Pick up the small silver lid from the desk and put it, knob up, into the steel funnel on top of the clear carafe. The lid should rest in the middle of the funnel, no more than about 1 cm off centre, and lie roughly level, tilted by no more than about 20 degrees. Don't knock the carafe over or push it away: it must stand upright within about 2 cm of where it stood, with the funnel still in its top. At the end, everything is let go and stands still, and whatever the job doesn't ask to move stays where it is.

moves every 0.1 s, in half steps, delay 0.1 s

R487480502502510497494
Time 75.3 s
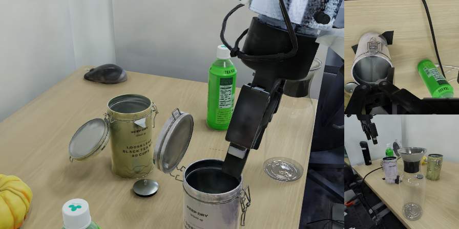C529 R520576355477597488464480409087e652492348

R475462504504518493494
R447450511508530491485
R430450521510536487489
R425458526509536484493
R417470535508536482490
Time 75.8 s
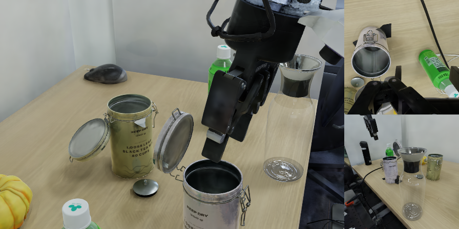C529 R513570355476597493453482414070e647489347

R411478541508538479489
R416484541508536479489
R413490546507538481487
R412494551508538482490
R420496550508536482493
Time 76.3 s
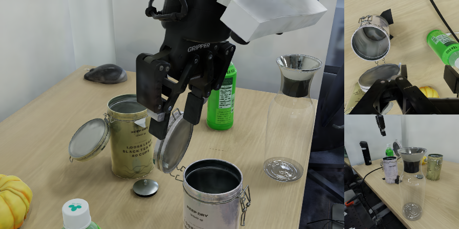C529 R499566362483599501434490426052e628483346

R421502556508538482490
R422508561508540482489
R430510561507536483489
R433518567507538483487
R437522572507538483490
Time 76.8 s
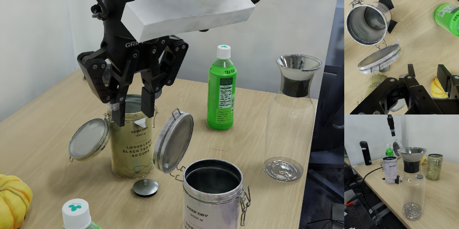C529 R486568371492599509419499442036e609480351

R445524570506536485493
R453530572506538485500
R458536575507540483500
R466536570506538485500
R472544572506538485500
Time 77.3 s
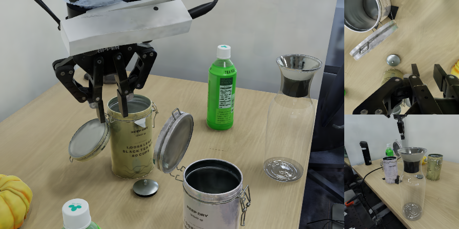C529 R478575384502599514408508461028e593482358

R477550575508538486500
R484548572508536486500
R491552571509538484500
R496556570509540484500
R499554564508538486500
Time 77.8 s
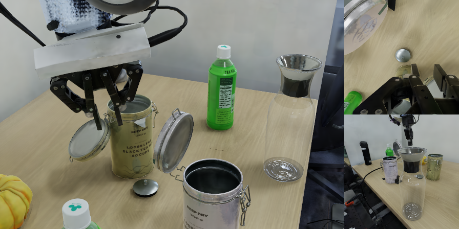C529 R475586396513598517403516483028e580487366

R503560562508538486500
R509564561509538484500
R512562555508536486500
R514566552507530488500
R515568546506522490500
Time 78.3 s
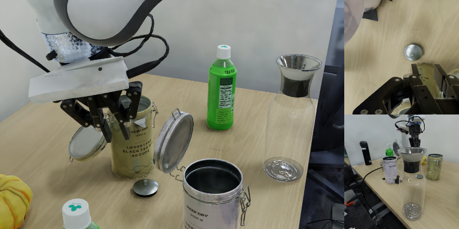C529 R476599407523596516403523505028e571492372

R515562541505516491500
R508544530505510496500
R505536524504506500500
R502532520
R503530518
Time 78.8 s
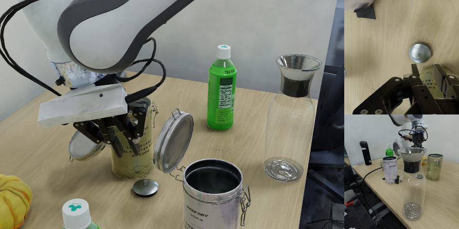C529 R479609412529594515405527513028e566496375

R507530516
R508528514
R508524514
R508522514
R508520514
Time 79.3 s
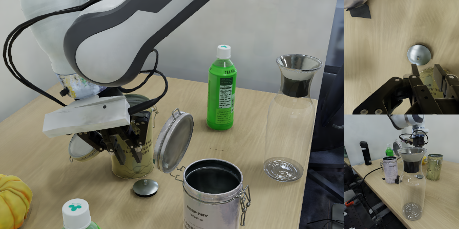C529 R480615413529594516405527513028e565497376

R508518514
R507516511
R506510510
R504506509
R504502509
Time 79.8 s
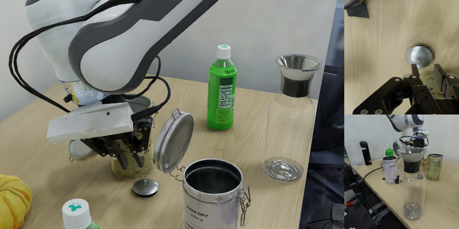C529 R481617414529594516405527513028e564498377

R502500508
R503500506
R504498505
R503498502
R503496502
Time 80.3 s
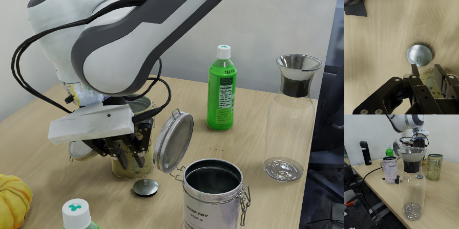C529 R481618415528594517405526514028e564498377

R502496501
R503496499
R501496498
R501496498
hold
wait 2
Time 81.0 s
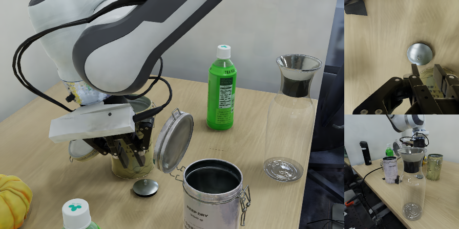C529 R481618415528594517404526514028e564498377

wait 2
R503514502
R507526504499500497500
R510536506
R510544511499502497500
R507550511499502497500
R506550513
